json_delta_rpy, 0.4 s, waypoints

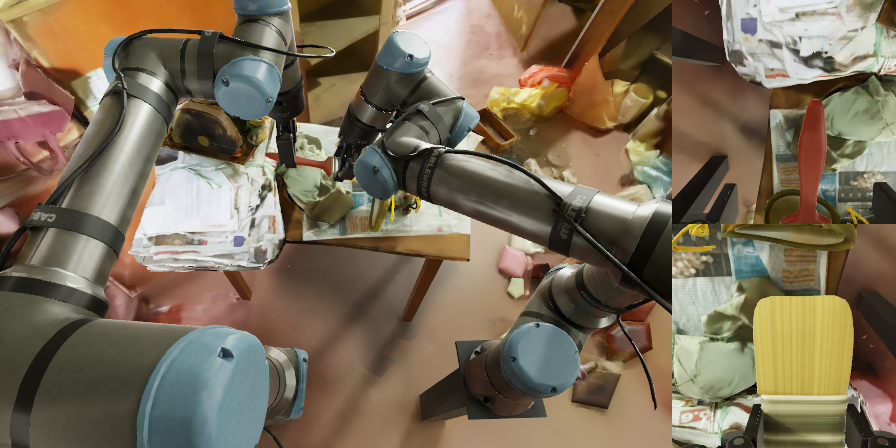R 408 29 240, 0 34 -94, -100 0 0, 54. L 400 122 314, 0 0 -100, 100 0 0, 88. Camera -124 36 931, 49 0 -87, -3 -100 -2

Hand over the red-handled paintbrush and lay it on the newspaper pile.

{"right": {"position": {"x": -8.2, "y": 12.5, "z": 0.3}, "grip": 0.16}, "left": {"position": {"x": -0.2, "y": 0.0, "z": -0.1}}}
